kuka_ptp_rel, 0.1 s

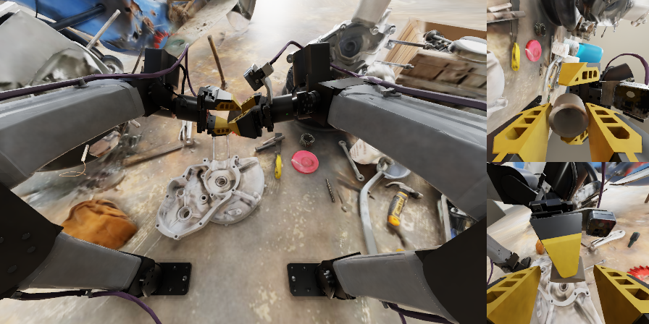R joints 12 93 72 -23 -66 -24, 346 1 253, 9 95 -29, 94 -18 -29, 70. L joints -10 99 77 -33 73 -52, 349 7 252, 0 -97 -24, 25 -23 94, 42. Camera 53 -19 531, 51 1 -86, 0 -100 -1

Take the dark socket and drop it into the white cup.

R: GRIP(30.0)
L: GRIP(0.0)
